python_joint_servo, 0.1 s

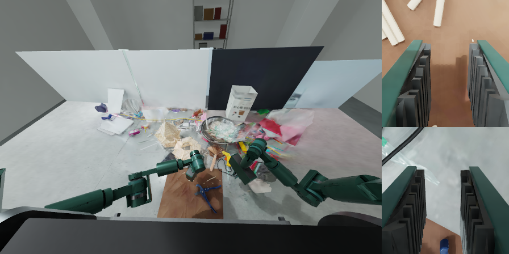R joints -83 74 66 -114 19 112 111, 300 -258 99, 0 0 -100, -91 -42 0, 16. L joints 46 115 -30 -42 -27 84 -131, 323 4 52, 0 -1 -100, 85 -52 1, 17. Torso joints 14. Base. Camera 59 0 844, 67 5 -74, 2 -100 -4
right.servo_j([-1.448, 1.296, 1.150, -1.982, 0.332, 1.952, 1.939])
right.gripper.move(0.016)
left.servo_j([0.806, 2.011, -0.519, -0.731, -0.474, 1.468, -2.293])
left.gripper.move(0.017)
torso.move(0.014)
base.move(0.000, 0.000, 0.000)

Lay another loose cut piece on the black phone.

right.servo_j([-1.448, 1.296, 1.150, -1.983, 0.332, 1.952, 1.939])
left.servo_j([0.807, 2.013, -0.497, -0.682, -0.489, 1.421, -2.288])
left.gripper.move(0.018)
